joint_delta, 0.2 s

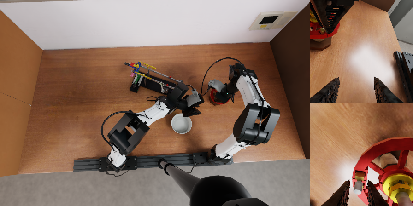R joints -15 106 77 -65 -7 -59, 312 -309 100, -4 14 -99, 69 -71 -13, 19. L joints -46 114 70 2 45 9, 249 -186 136, -16 -87 -48, -94 -3 35, 40. Camera 29 56 949, 31 -2 -95, -5 -100 0

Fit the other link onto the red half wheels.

R519469473526536532499 L500500500500500500499
